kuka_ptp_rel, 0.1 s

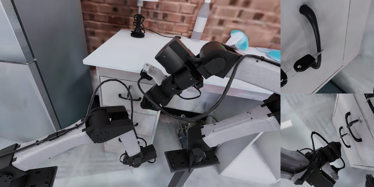R joints 65 49 60 -65 11 13, 118 -125 -64, 40 44 -81, 74 -67 1, 72. L joints -79 164 90 -8 -47 29, 201 -85 -503, 73 4 -68, -67 27 -70, 79. Camera -244 4 248, 78 -20 -60, -19 -98 9

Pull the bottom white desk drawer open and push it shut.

R: GRIP(72.1)
L: PTP_REL {A1 -0.02, A2 0.02, A3 0.09, A4 -0.04, A5 -0.02, A6 -0.04}
L: GRIP(79.6)
